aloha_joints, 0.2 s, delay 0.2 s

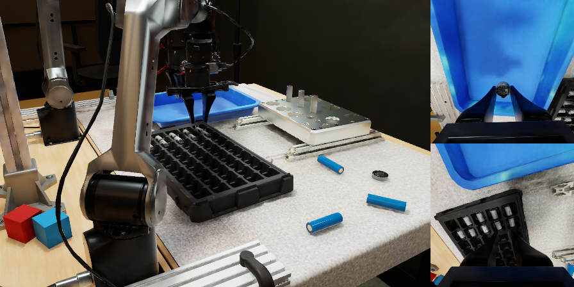R joints 51 120 -106 79 0 -42, 280 62 70, 1 0 -100, 97 -23 1, 25. L joints 0 97 -70 68 -2 -15, 332 290 73, 1 1 -100, 6 -100 -1, 27. Camera -100 -707 375, 44 80 -40, 87 -48 0
[0.002, 1.690, -1.224, 1.194, -0.026, -0.269, 0.27, 0.891, 2.094, -1.842, 1.385, -0.008, -0.733, 0.25]

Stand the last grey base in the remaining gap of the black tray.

[-0.225, 1.507, -1.021, 1.160, -0.035, 0.424, 0.20, 0.721, 1.958, -1.647, 1.311, -0.012, -0.378, 0.26]
